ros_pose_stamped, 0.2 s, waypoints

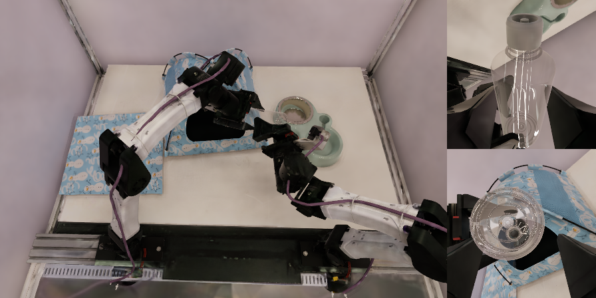R 290 -98 256, 100 5 2, 5 -63 -78, 88. L 328 -59 245, 24 -48 -84, 85 -32 42, 57. Camera -181 8 945, 50 3 -87, 3 -100 -1
right_pose: {position: {x: 0.2903, y: -0.0981, z: 0.2561}, orientation: {x: -0.638, y: 0.286, z: -0.637, w: 0.325}}
right_gripper: {position: 0.0880}
left_pose: {position: {x: 0.3282, y: -0.0586, z: 0.2446}, orientation: {x: 0.811, y: 0.515, z: -0.031, w: 0.278}}
left_gripper: {position: 0.0565}

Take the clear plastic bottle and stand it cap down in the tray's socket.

right_pose: {position: {x: 0.2935, y: -0.0981, z: 0.2709}, orientation: {x: -0.625, y: 0.294, z: -0.641, w: 0.334}}
right_gripper: {position: 0.0877}
left_pose: {position: {x: 0.3283, y: -0.0591, z: 0.2446}, orientation: {x: 0.810, y: 0.514, z: -0.030, w: 0.279}}
left_gripper: {position: 0.0425}
